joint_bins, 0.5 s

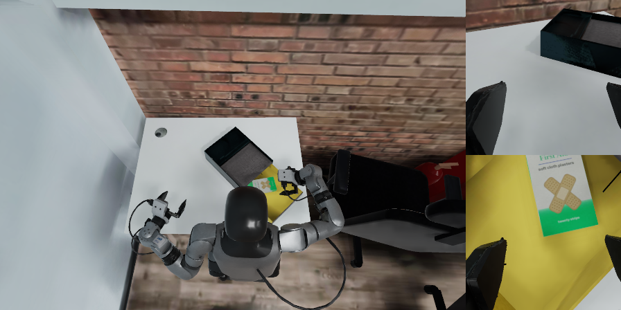R joints -37 -61 23 -2 11 18 78, 265 -152 74, 1 55 -83, 100 4 4, 80. L joints 17 18 76 -41 -23 46 -80, 158 280 159, 90 -36 -25, -36 -93 3, 80. Camera -133 34 1103, 46 3 -89, 5 -100 -1

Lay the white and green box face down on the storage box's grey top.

103 136 153 148 124 117 133 255 128 128 128 128 128 128 128 255
